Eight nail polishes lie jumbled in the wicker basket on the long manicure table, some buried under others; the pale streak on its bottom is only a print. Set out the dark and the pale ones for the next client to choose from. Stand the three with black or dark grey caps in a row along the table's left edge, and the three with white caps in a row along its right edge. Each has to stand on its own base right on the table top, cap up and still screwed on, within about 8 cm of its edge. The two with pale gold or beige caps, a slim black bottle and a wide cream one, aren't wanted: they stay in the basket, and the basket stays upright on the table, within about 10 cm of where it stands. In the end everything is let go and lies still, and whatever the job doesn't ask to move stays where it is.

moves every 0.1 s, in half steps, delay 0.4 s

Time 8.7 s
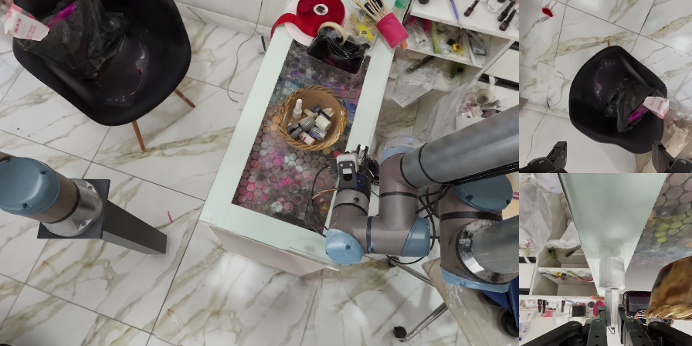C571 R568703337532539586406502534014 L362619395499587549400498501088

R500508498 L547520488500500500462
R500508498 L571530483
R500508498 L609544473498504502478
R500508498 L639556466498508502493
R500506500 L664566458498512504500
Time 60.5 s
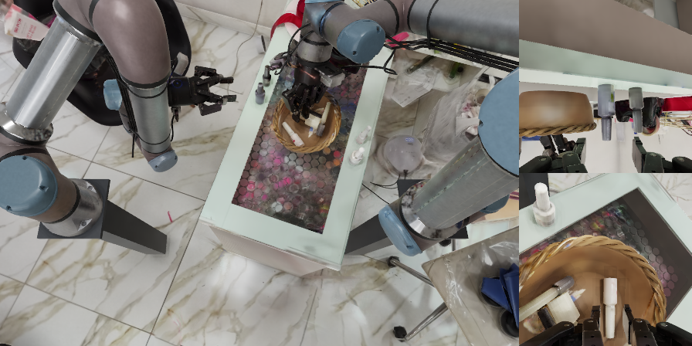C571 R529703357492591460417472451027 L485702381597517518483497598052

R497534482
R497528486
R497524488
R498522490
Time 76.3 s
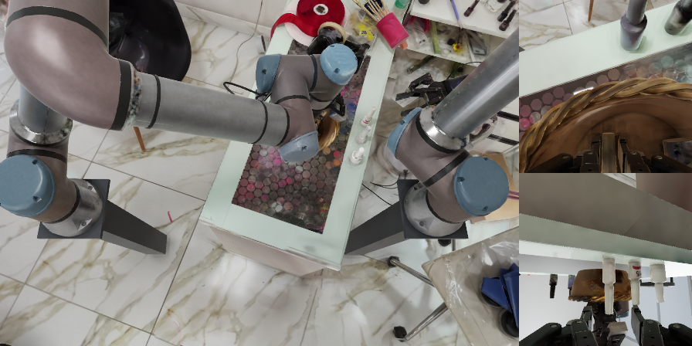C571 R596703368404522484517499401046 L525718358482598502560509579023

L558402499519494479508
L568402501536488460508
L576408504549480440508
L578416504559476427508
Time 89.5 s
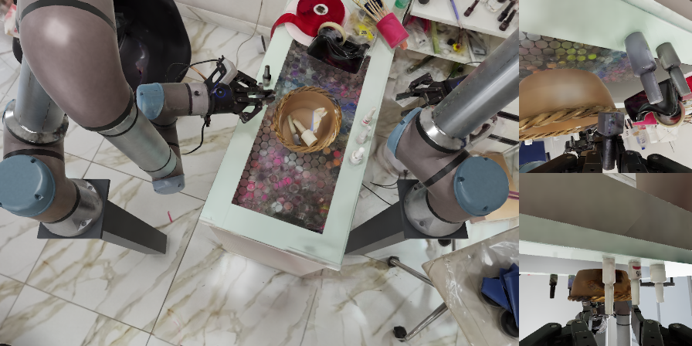C571 R596703368404522484517499401046 L509693370591531526480480596016

L478560497496502490490
L490536498
L496520498
L498508500
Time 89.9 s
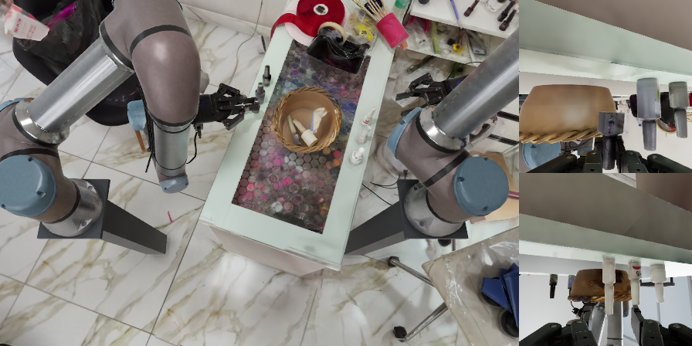C571 R596703368404522484517499401046 L499704370598510518482498598016

hold
hold
hold
hold
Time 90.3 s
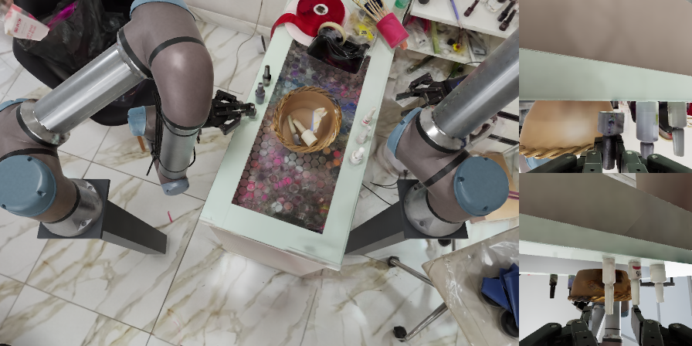C571 R596703368404522484517499401046 L497710370598507518482500598016

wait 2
L500504498
L500506500496500500490
L500508500
L502510500494500500490
L500508500
L500508500
L500506500
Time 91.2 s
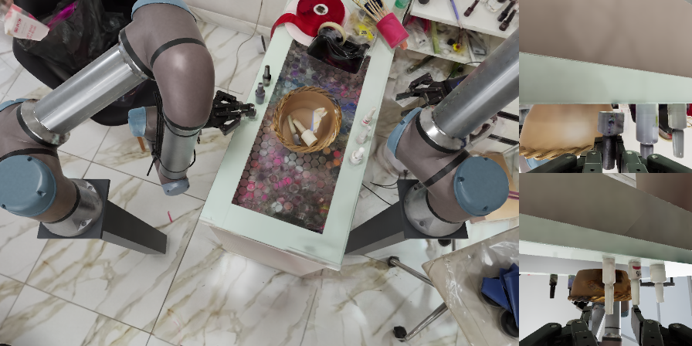C571 R596703368404522484517499401046 L497710370598507518482501598016

L500504500
L500502500500500500524
L500502500500500500524
L500500500500500500524
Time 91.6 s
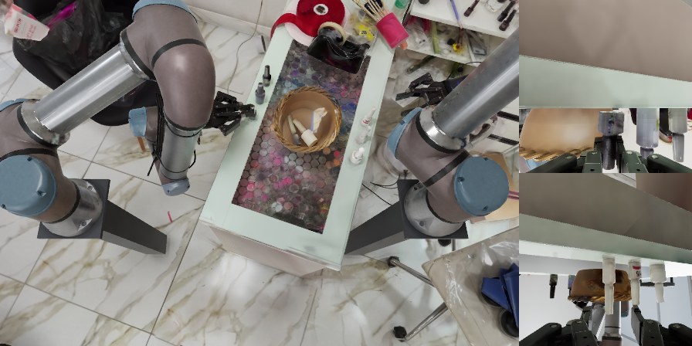C571 R596703368404522484517499401046 L497711370598507518482503598016

L500500500500500500524
L488488497500500500515
L476476495
L454446492
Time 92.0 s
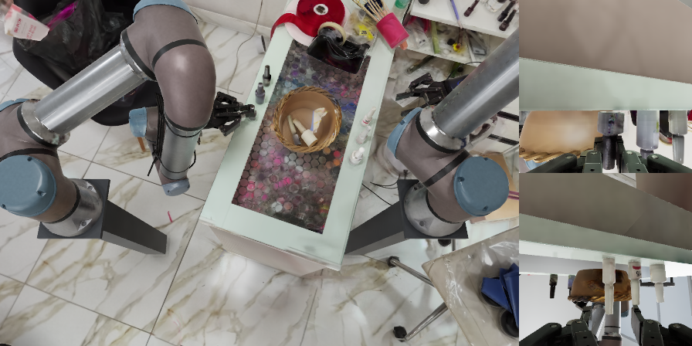C571 R596703368404522484517499401046 L497712370598507517482503598020

L435420489
L431406487
L431398487
L443410489
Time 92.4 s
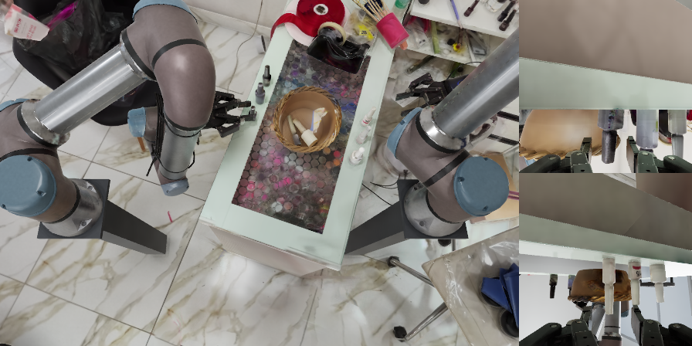C571 R596703368404522484517499401046 L496711370598508517482503598040

L454424492
L470446493
L480466497
L490482498
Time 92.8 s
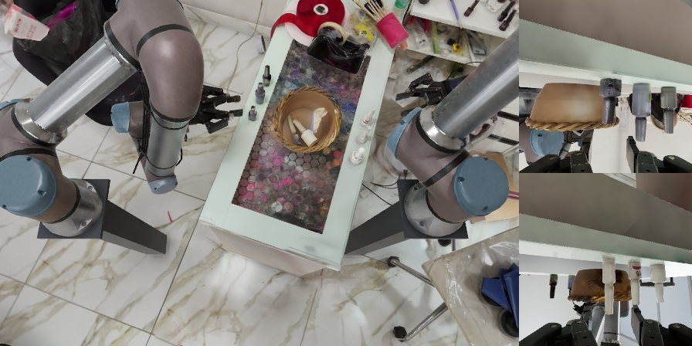C571 R596703368404522484517499401046 L489701368598508517482503598040

L494490498
L498494500
hold
hold
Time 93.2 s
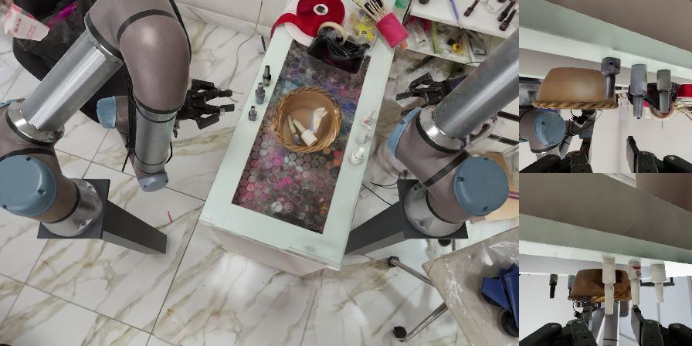C571 R596703368404522484517499401046 L484694367598507517482503598040

hold
hold
hold
hold
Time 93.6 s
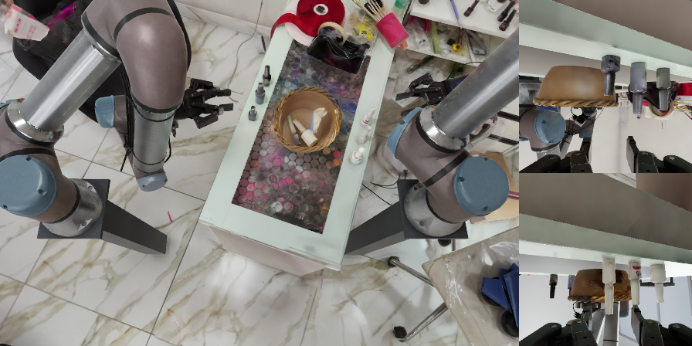C571 R596703368404522484517499401046 L484693367598507517482503598040

hold
hold
hold
hold
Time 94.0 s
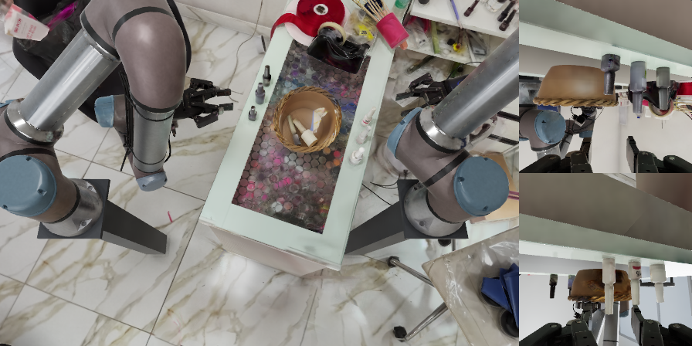C571 R596703368404522484517499401046 L484693367598507517482503598040

hold
hold
hold
hold
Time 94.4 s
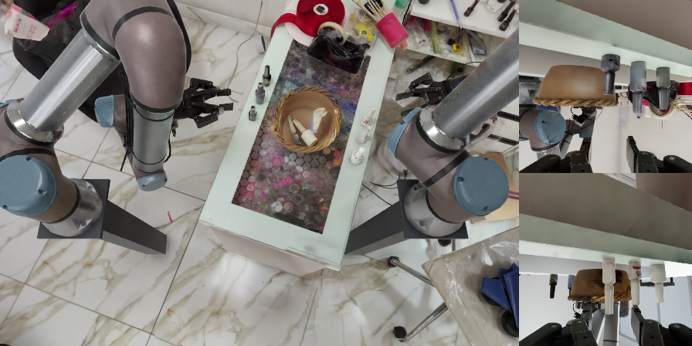C571 R596703368404522484517499401046 L484693367598507517482503598040

hold
hold
hold
hold
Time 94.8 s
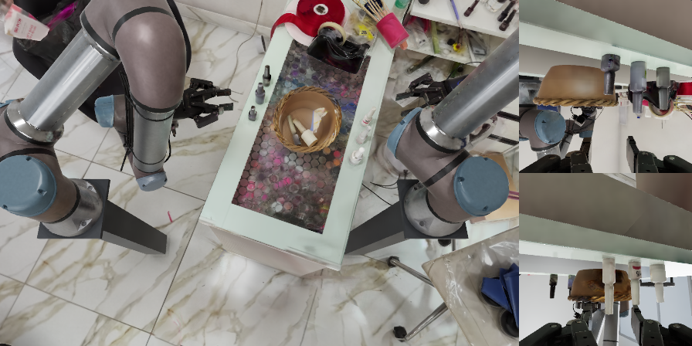C571 R596703368404522484517499401046 L484693367598507517482503598040

done
